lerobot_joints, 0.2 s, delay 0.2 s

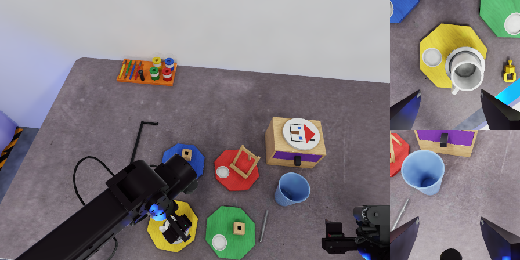R joints -6 64 63 -53 -9 -12, 294 -314 200, 57 8 -82, 14 -99 0, 69. L joints -39 105 100 -82 0 4, 275 87 162, 5 -4 -100, -68 -74 -1, 65. Camera 152 -4 782, 51 7 -86, 12 -99 -1
{"right_j1.pos": -6.4, "right_j2.pos": 64.3, "right_j3.pos": 62.9, "right_j4.pos": -52.8, "right_j5.pos": -8.7, "right_j6.pos": -12.0, "right_grip.pos": 76, "left_j1.pos": -38.8, "left_j2.pos": 105.2, "left_j3.pos": 100.3, "left_j4.pos": -81.6, "left_j5.pos": -0.2, "left_j6.pos": 4.0, "left_grip.pos": 72}

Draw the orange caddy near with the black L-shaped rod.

{"right_j1.pos": -6.4, "right_j2.pos": 64.3, "right_j3.pos": 62.9, "right_j4.pos": -52.8, "right_j5.pos": -8.7, "right_j6.pos": -12.0, "right_grip.pos": 77, "left_j1.pos": -25.0, "left_j2.pos": 86.9, "left_j3.pos": 65.9, "left_j4.pos": -41.4, "left_j5.pos": -5.1, "left_j6.pos": -0.5, "left_grip.pos": 33}
